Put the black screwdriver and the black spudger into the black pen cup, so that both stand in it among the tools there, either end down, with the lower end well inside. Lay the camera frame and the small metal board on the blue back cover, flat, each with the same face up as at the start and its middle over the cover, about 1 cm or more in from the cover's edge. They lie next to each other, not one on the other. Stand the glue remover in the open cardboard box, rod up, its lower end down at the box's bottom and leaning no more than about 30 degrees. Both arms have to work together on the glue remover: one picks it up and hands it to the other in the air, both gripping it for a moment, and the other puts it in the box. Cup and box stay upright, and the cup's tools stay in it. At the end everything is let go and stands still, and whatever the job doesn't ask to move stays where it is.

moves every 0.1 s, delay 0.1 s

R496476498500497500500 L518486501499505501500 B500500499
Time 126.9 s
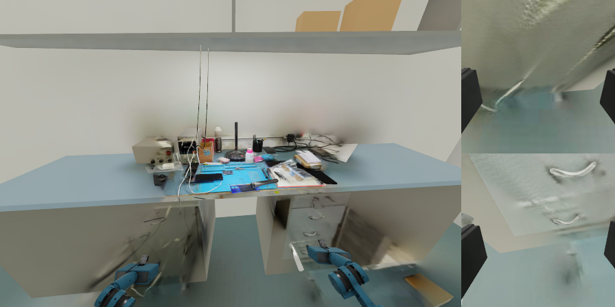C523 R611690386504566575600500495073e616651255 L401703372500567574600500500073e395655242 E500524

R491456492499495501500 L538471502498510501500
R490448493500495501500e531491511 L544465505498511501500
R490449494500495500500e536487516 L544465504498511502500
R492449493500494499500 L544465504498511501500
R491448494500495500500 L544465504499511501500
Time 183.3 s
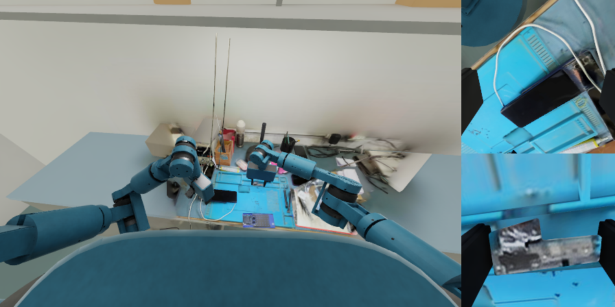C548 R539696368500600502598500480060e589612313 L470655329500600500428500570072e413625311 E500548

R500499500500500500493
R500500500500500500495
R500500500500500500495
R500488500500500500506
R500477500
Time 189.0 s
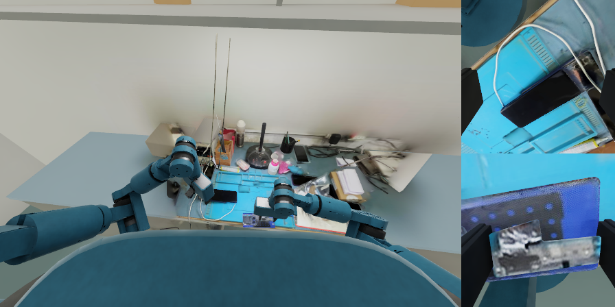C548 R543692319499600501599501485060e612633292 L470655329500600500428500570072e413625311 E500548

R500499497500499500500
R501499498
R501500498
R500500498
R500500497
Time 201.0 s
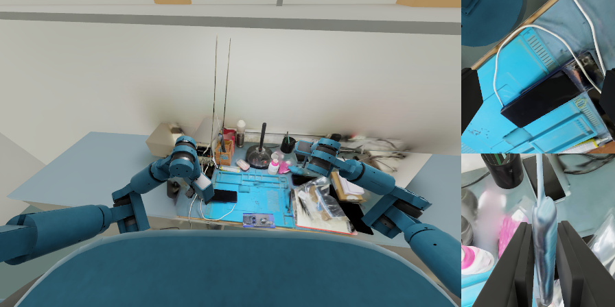C548 R594640379527574561592498461013e634615303 L470655329500600500428500570072e413625311 E500548

R507484509509502498500
R502498501
hold
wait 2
R499500503e499499501
R498502511501500500500e497499502
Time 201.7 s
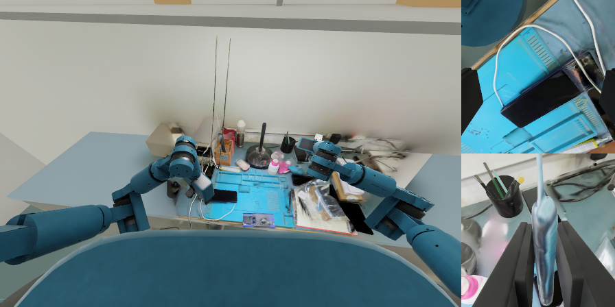C548 R597635382531566568591500458013e635615302 L470655329500600500428500570072e413625311 E500548

R496504521503499500500e496498503
R494505530504499501500e495497504
R494507538504499501500e493497505
R496508544505498500500e492497506
R498508548506497499500e492496506
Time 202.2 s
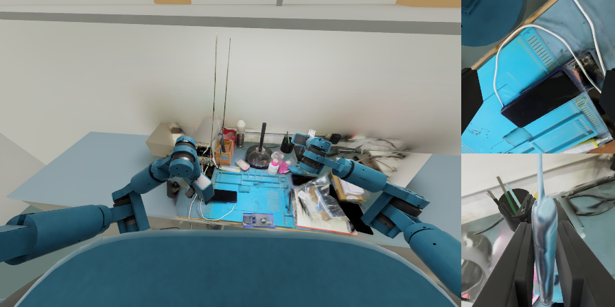C548 R595639398529562573592504460013e633615304 L470655329500600500428500570072e413625311 E500548

R500508551506497499500e491496507
R502508551507496498500e490496507
R505507548507496497500e491496506
R507507546506496497500e490495507
R508506542505495497500e491495506
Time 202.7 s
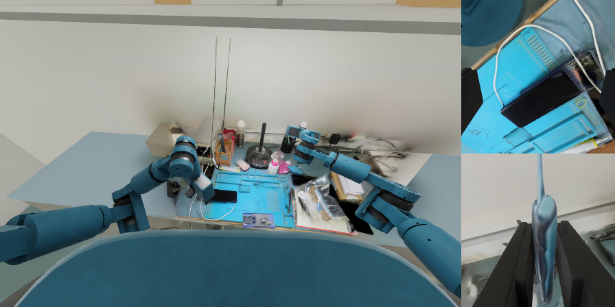C548 R596643428524550583595505470013e628613308 L470655329500600500428500570072e413625311 E500548

R510505537504495496500e492496505
R510505532504495496500e492496505
R509504525503495497500e494497504
R509503519502496497500e495497503
R506502514502498498500e496497503
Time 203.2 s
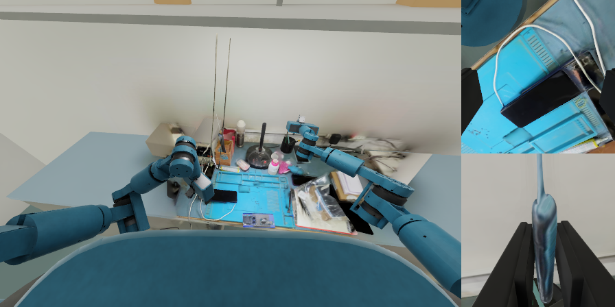C548 R601646443519544588598501479013e624611310 L470655329500600500428500570072e413625311 E500548

R504501508e497498502
R501499502e499499500
hold
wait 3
R500506499500499499500
R500512498
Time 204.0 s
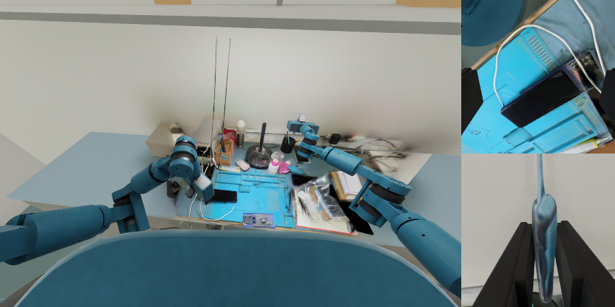C548 R602646446518542589598500480013e623610311 L470655329500600500428500570072e413625311 E500548

R500510498
R500511498
R499513498
R499511498
R499510498
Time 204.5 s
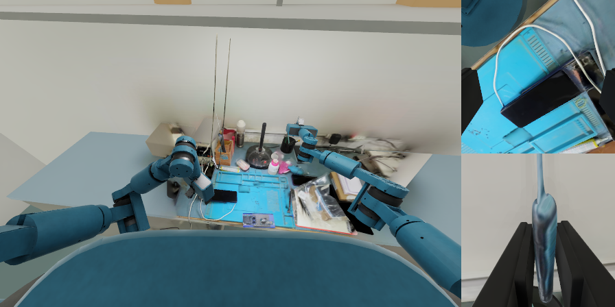C548 R602652445518542589598499481013e621613310 L470655329500600500428500570072e413625311 E500548

R500512498e494510494
R500511498e494509495
R498512497
R499512497
R499510498
